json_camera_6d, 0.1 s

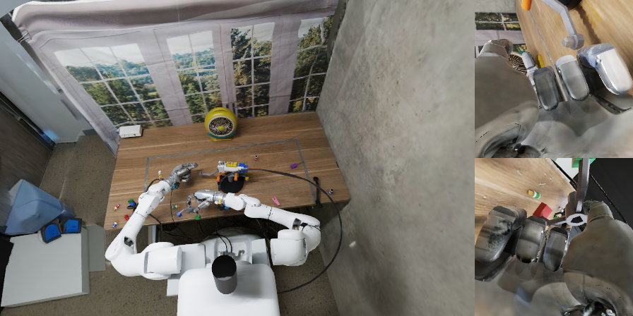R -252 270 1325, -64 72 27, 51 66 -55, 24, tips -36 -149 237, -35 -184 238, -11 -149 138, 8 -150 135, 27 -154 126. L -241 44 1470, 97 -23 13, -14 -7 99, 18, tips -51 153 231, -49 178 231, -27 152 133, -6 155 129, 17 164 122. Camera 1406, -1 -55 -84
{"right": {"position": [-0.252, 0.270, 1.325], "rotation": [0.569, 0.215, 0.794, 0.510, 0.664, -0.546], "gripper": 0.024, "thumb": [-0.036, -0.149, 0.237], "index": [-0.035, -0.184, 0.238], "middle": [-0.011, -0.149, 0.138], "ring": [0.008, -0.150, 0.135], "little": [0.027, -0.154, 0.126]}, "left": {"position": [-0.241, 0.044, 1.470], "rotation": [0.215, 0.972, 0.097, -0.144, -0.067, 0.987], "gripper": 0.018, "thumb": [-0.051, 0.153, 0.231], "index": [-0.049, 0.178, 0.231], "middle": [-0.027, 0.152, 0.133], "ring": [-0.006, 0.155, 0.129], "little": [0.017, 0.164, 0.122]}}

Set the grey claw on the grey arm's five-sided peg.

{"right": {"position": [-0.254, 0.261, 1.309], "rotation": [0.477, 0.365, 0.799, 0.478, 0.656, -0.585], "gripper": 0.000, "thumb": [-0.036, -0.149, 0.237], "index": [-0.035, -0.184, 0.238], "middle": [-0.011, -0.149, 0.138], "ring": [0.008, -0.150, 0.135], "little": [0.027, -0.154, 0.126]}, "left": {"position": [-0.240, 0.044, 1.470], "rotation": [0.216, 0.972, 0.096, -0.144, -0.066, 0.987], "gripper": 0.020, "thumb": [-0.051, 0.153, 0.231], "index": [-0.049, 0.178, 0.231], "middle": [-0.027, 0.152, 0.133], "ring": [-0.006, 0.155, 0.129], "little": [0.017, 0.164, 0.122]}}
